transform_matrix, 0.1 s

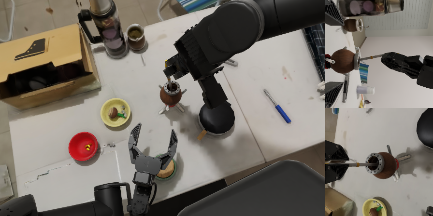R 456 -58 259, 37 10 -92, -26 97 0, 7. L 335 23 182, 87 -50 0, -50 -87 0, 100. Camera 166 63 862, 30 -10 -95, -32 -95 0
right matrix: -0.894 -0.256 0.368 0.456 -0.236 0.967 0.101 -0.058 -0.381 0.004 -0.924 0.259; gripper: 0.007
left matrix: 0.003 -0.497 0.868 0.335 -0.004 -0.868 -0.497 0.023 1.000 -0.002 -0.004 0.182; gripper: 0.100

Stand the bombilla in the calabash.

right matrix: -0.896 -0.256 0.363 0.453 -0.236 0.967 0.099 -0.058 -0.376 0.003 -0.927 0.248; gripper: 0.000
left matrix: 0.003 -0.498 0.867 0.334 -0.003 -0.867 -0.498 0.023 1.000 -0.002 -0.004 0.182
